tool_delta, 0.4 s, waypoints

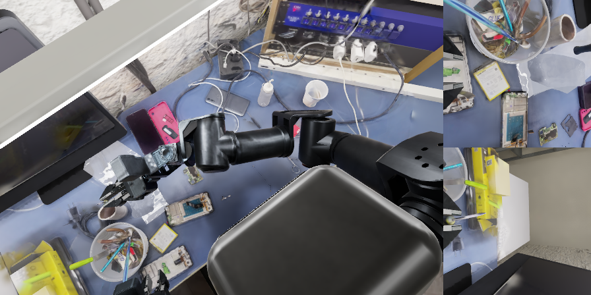R -279 636 42, -82 32 -47, -50 0 87, 11. L -172 716 -156, -18 85 49, 94 0 35, 26. Camera 853, 0 96 27, 100 0 0

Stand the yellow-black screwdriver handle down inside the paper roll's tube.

R511503526500501500489 L500500500500499500499
